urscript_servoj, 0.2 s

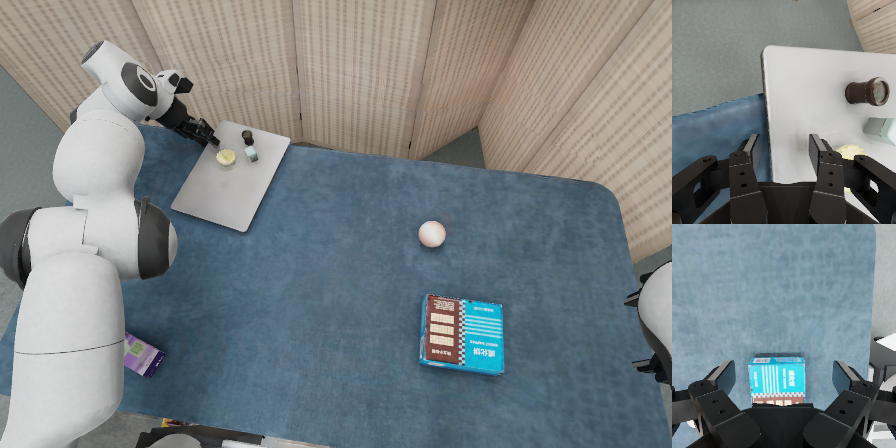R joints -10 -29 -20 -144 -11 116 23, 337 -461 300, 0 0 -100, -100 1 0, 85. L joints 11 69 18 -50 -47 106 3, 755 413 30, 8 -46 -89, -21 -88 43, 44. Camera 153 -42 897, 43 7 -90, 17 -99 0
servoj([-0.1828, -0.5019, -0.3471, -2.5130, -0.1864, 2.0314, 0.3949]) # right
rq_move(0) # right
servoj([0.1896, 1.2052, 0.3206, -0.8678, -0.8138, 1.8484, 0.0490]) # left
rq_move(123) # left

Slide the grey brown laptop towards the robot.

servoj([0.1649, 1.1730, 0.3200, -0.9289, -0.8203, 1.8719, 0.0583]) # left
rq_move(122) # left
